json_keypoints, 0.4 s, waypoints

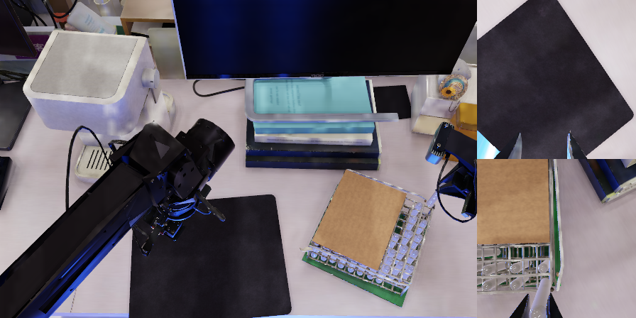R 409 -323 153, 19 43 -88, 89 -45 -3, 10. L 339 129 192, 26 15 -95, 84 -51 15, 29. Camera 3 -1 866, 54 4 -84, 2 -100 -4
{"right": {"points": [386.1, -374.8, 259.2, 395.1, -316.3, 153.8, 422.2, -330.1, 152.8]}, "left": {"points": [307.9, 110.6, 306.3, 360.2, 116.4, 195.7, 318.8, 141.6, 188.3]}}

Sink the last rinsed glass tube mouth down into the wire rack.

{"right": {"points": [383.6, -372.8, 255.8, 393.8, -318.2, 148.8, 415.8, -328.7, 148.3]}, "left": {"points": [307.8, 110.7, 306.3, 360.2, 116.4, 195.7, 318.7, 141.6, 188.2]}}
